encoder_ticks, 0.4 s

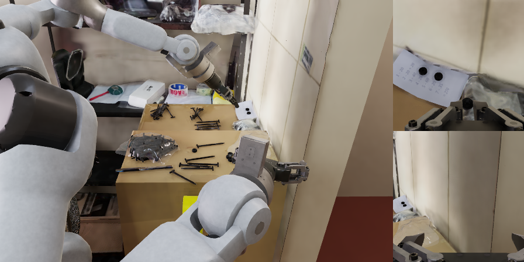R joints -104 58 70 133 43 -32 -22, 425 -334 198, 93 28 -24, 28 -96 -1, 102. L joints -30 -68 91 -67 -124 24 -19, 761 36 86, 63 -26 -73, -38 -93 0, 14. Camera -141 -630 595, 63 60 -49, 69 -72 1
864,2704,2843,3566,2535,1681,1793,102,1701,1274,3087,1290,634,2317,1831,14

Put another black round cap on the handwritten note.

864,2704,2843,3566,2535,1681,1793,102,1746,1249,3094,1428,656,2308,1897,0
